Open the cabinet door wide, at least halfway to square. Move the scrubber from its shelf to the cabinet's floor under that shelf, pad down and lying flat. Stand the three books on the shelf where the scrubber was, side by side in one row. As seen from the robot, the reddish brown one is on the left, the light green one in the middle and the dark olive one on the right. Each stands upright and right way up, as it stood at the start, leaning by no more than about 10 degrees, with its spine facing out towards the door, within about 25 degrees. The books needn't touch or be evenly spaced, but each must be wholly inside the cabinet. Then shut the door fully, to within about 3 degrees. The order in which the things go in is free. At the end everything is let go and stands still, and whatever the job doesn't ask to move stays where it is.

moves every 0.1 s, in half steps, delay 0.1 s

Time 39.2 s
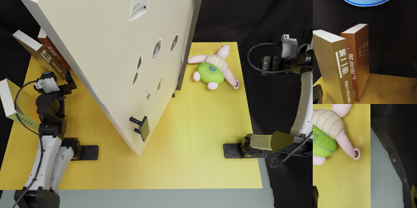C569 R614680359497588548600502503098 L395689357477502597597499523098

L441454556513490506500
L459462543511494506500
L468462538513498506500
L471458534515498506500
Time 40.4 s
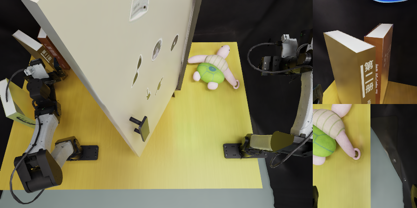C569 R614680359497588548600502503098 L379691369466505594594499534098

L486478516505498505500
L485478518505498505500
L490474515507500505500
L494474513507500505500
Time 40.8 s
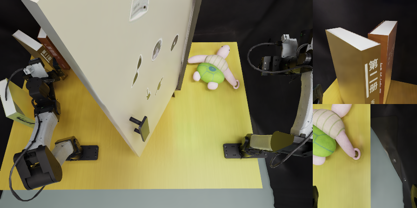C569 R614680359497588548600502503098 L377692371465506593594499535098

L497472510507502505500
L499472510507502505500
L499472510507502505500
L497472510507500505500
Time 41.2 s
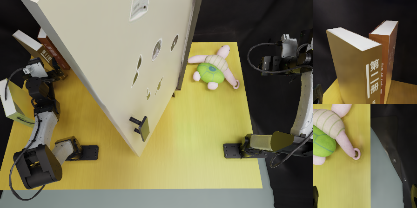C569 R614680359497588548600502503098 L377692371465506594594500535098

L497476508508500503500
L499486504
L500494502
hold
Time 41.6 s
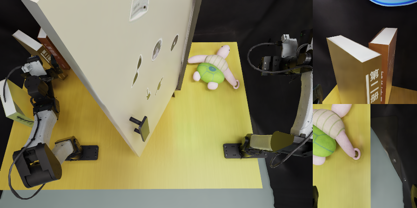C569 R614680359497588548600502503098 L376688372465502594594500535098

hold
hold
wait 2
L491500519506502503500
L485500536510502503500
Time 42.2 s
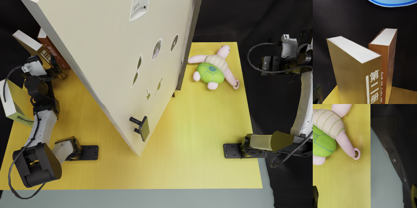C569 R614680359497588548600502503098 L376688372465501594594500535098

L476516555510502503500
L473520561508502503500
L480508544510502503500
L482502538510500503494
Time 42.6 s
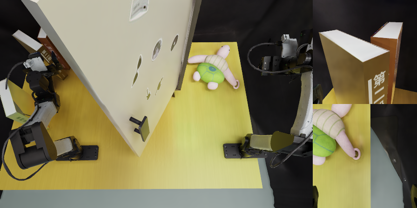C569 R614680359497588548600502503098 L372696382465503594594500535098

L483502534510500503494
L483518536502500500494
L481532532496500499500
L490520515496500499473
